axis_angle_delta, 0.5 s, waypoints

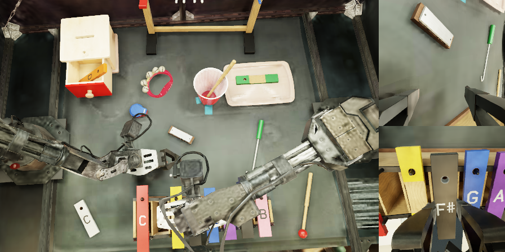R -215 6 154, 1 0 -100, 0 -100 0, 26. L -64 62 47, 16 -73 -67, -4 -68 73, 59. Camera -201 6 854, 28 0 -96, -6 -100 -1

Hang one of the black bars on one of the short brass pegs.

right position: 5.4 -1.2 4.4; rotation: 0.82 0.39 0.43 0.5; gripper: 0.0
left position: 0.0 0.0 0.0; rotation: -0.07 0.26 -0.96 0.1
